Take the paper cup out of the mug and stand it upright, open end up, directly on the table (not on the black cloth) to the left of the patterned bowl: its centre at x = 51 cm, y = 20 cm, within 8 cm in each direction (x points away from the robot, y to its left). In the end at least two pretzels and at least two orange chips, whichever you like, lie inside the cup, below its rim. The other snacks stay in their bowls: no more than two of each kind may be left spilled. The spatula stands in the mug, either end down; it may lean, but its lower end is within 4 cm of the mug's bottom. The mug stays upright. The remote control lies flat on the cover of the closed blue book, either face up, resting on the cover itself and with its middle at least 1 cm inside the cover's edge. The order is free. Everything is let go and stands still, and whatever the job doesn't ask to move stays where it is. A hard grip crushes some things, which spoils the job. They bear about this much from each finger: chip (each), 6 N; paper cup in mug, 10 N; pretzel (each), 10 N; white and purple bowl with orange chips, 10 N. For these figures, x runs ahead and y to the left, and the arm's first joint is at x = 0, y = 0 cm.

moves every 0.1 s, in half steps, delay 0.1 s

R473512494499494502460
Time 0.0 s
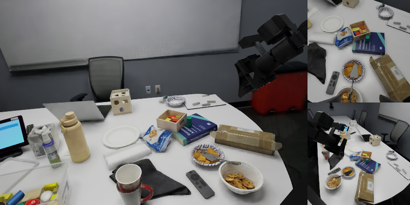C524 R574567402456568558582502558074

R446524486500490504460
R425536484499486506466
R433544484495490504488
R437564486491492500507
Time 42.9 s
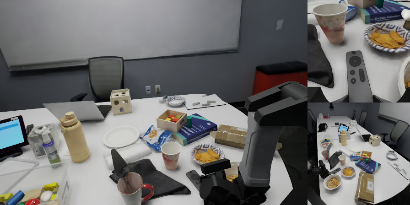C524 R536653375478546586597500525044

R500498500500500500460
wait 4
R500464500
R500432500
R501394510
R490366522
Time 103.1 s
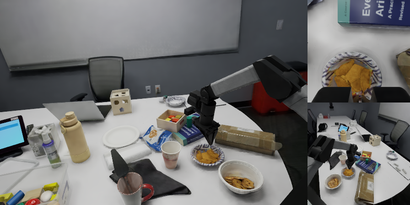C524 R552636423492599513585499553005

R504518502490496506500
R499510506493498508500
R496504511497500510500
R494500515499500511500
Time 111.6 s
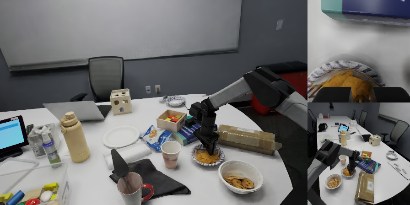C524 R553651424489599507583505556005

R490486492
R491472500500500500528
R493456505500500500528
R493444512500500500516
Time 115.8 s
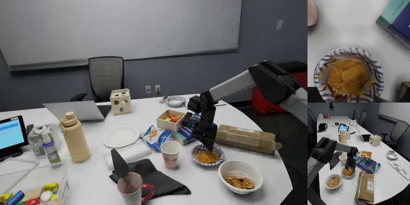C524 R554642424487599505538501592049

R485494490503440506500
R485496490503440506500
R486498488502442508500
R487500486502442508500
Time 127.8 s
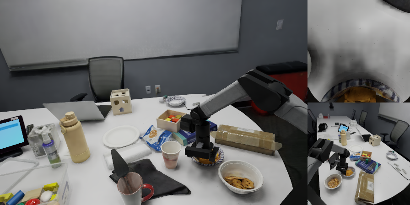C524 R544652415500599485411507545060

R499484497
R501482498
R499480497
R499478497
R499476497
R498472499
R497468501
R495466502501500503505
R495464502501500503505
R495464502501500503505
R495466502
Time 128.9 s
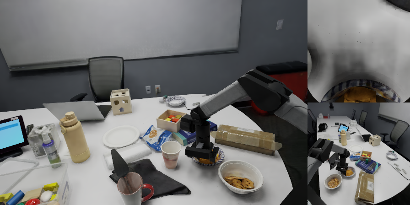C524 R544651415501599485411508545061

R495466502
R495464502
R495466502
R492466502
R492468502
R491470504
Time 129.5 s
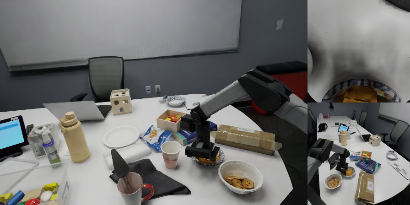C524 R544650415501599485411507545064

R493476505
R495486502
hold
hold
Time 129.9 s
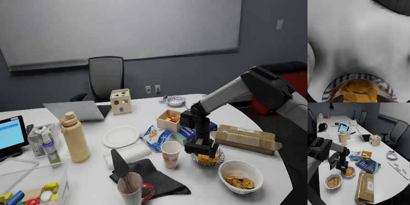C524 R544647416499599486411506545064

hold
hold
hold
hold
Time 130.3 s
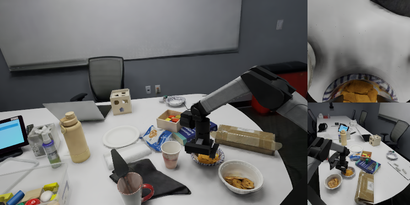C524 R543647415499599486411506545064

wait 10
R502504501
R503504499
R502510501
R502516501
R502520501
R503526499
R504534497
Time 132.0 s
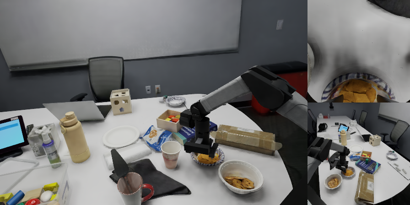C524 R543646416498599486411505545064

R504536497
R504534497
R503530499
R502524501
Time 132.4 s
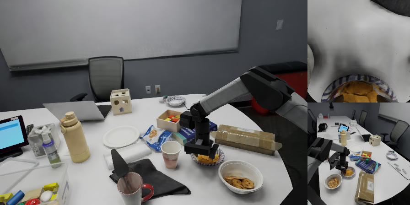C524 R543648415499599485411506545064

R500524500
R500524500
R500522500
R499514502
R498504504
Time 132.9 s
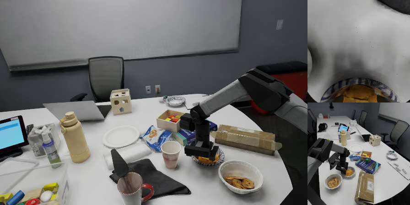C524 R544651415500599485411507545064

R498500504
hold
hold
hold
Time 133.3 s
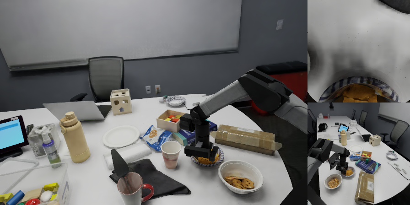C524 R543651415499599485411506545064

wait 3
R505476498
R509452496
R526434482499516497500
R541414470498534495500
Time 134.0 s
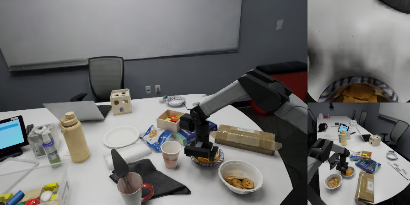C524 R543651415499599485411506545064

R538418473499576490500
R522432485498614487500
R512454491498640483500
R509468491494654481500
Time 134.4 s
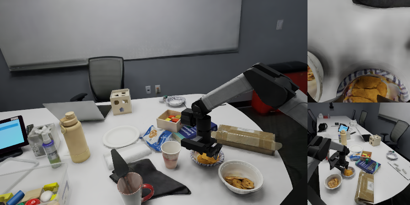C524 R546642413498599486431508572064

R520492479488660475500
R536506467481666472500
R542506466478668470500
R536498467480670471500
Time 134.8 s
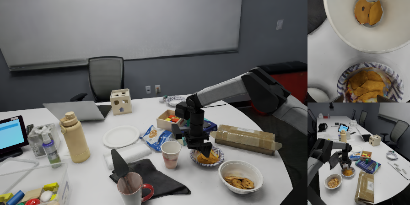C524 R545641414494599489509511599064

R526490473483668472500
R519488474485668473500
R515490476485668473500
R511494481485666473500
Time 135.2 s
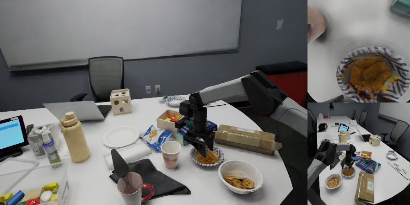C524 R547640413494599489571512569064

R511496481485666473500
R510496482487666474500
R492484498497638480500
R470462525509608487500
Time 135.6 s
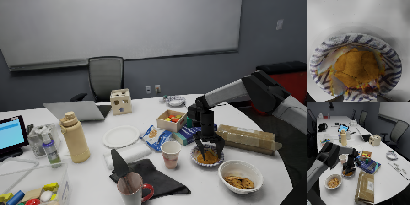C524 R550645408500598482600499498064

R451454548522584494500
R454460555523572495500
R466462550522550498500
R472470542519532499500
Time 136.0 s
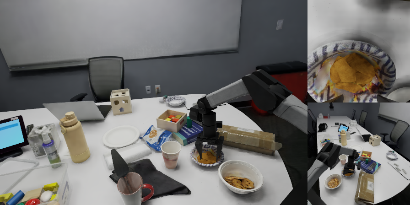C524 R546646411500599484590493457064

R480480532516518500500
R485486528513512501500
R487494523512506500500
R491500516508504498500
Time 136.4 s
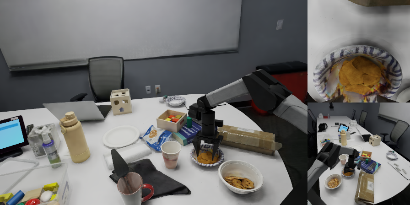C524 R543646414497599488586496448064

R494504511508502498500
R497514505506502494500
R503520499504500493500
R505518496502500492500
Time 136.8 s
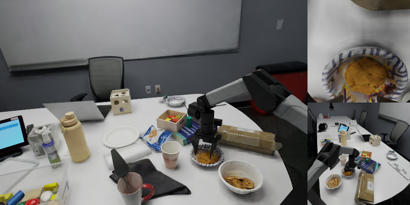C524 R541646416496599491585499448064

R505512498502500492500
R506508501504502493500
R506506501504502493500
R506506501503502495500
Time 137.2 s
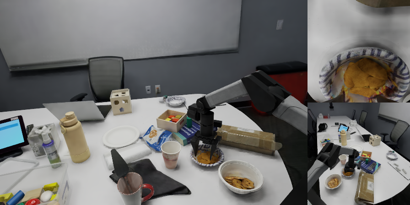C524 R541647415496600491585498448064

R505504498
R506504497
R505502496
R505502496
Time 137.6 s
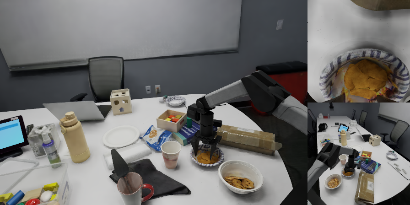C524 R541648416498600492585498447064

R505502496
R503502495
R503502495
R502500496
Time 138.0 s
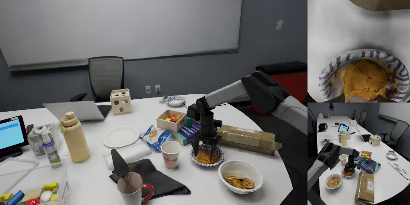C524 R542648416498600492585497447064

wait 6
R500502500
R500508500
R501512498498498499500
R502516496
R503518495497498496500
R504520493
